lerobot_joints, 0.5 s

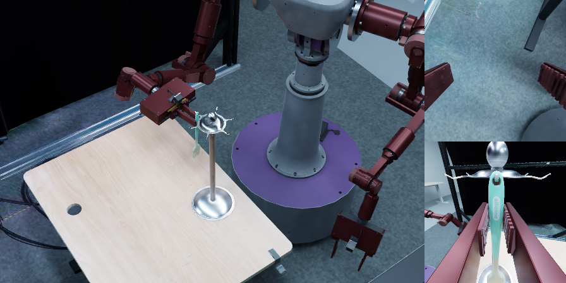R joints 144 -91 -70 -85 79 100 -67, 586 -137 353, 21 98 -5, 98 -21 0, 14. L joints 75 89 -77 -82 9 46 -17, 459 394 -183, 48 -1 -88, -2 -100 0, 92. Base. Camera 1686 566 1654, -59 -34 -73, -50 86 0
{"right_j1.pos": 144.1, "right_j2.pos": -90.7, "right_j3.pos": -70.3, "right_j4.pos": -84.6, "right_j5.pos": 79.3, "right_j6.pos": 99.7, "right_j7.pos": -66.5, "right_grip.pos": 15, "left_j1.pos": 75.0, "left_j2.pos": 89.1, "left_j3.pos": -76.9, "left_j4.pos": -81.7, "left_j5.pos": 9.1, "left_j6.pos": 46.2, "left_j7.pos": -16.6, "left_grip.pos": 100, "forward.pos": 0.0, "left.pos": 0.0, "turn_left.pos": 0.0}

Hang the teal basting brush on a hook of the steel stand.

{"right_j1.pos": 143.9, "right_j2.pos": -90.8, "right_j3.pos": -70.2, "right_j4.pos": -84.4, "right_j5.pos": 79.4, "right_j6.pos": 99.6, "right_j7.pos": -66.8, "right_grip.pos": 40, "left_j1.pos": 75.0, "left_j2.pos": 89.1, "left_j3.pos": -76.9, "left_j4.pos": -81.7, "left_j5.pos": 9.1, "left_j6.pos": 46.2, "left_j7.pos": -16.6, "left_grip.pos": 100, "forward.pos": 0.0, "left.pos": 0.0, "turn_left.pos": 0.0}
